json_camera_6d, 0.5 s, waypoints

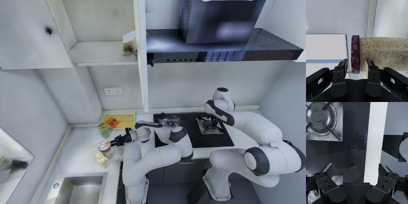R 466 163 1147, 1 75 66, 9 66 -75, 85. L -337 348 1181, -92 27 -29, 0 73 68, 36. Camera 1193, 0 -73 -68
{"right": {"position": [0.466, 0.163, 1.147], "rotation": [0.996, -0.072, 0.059, 0.092, 0.657, -0.748], "gripper": 0.085}, "left": {"position": [-0.337, 0.348, 1.181], "rotation": [-0.395, -0.627, 0.672, 0.000, 0.731, 0.682], "gripper": 0.036}}

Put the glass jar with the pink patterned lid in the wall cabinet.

{"right": {"position": [0.466, 0.164, 1.147], "rotation": [0.996, -0.072, 0.059, 0.092, 0.657, -0.748], "gripper": 0.085}, "left": {"position": [-0.342, 0.348, 1.179], "rotation": [-0.383, -0.632, 0.674, 0.001, 0.729, 0.684], "gripper": 0.036}}
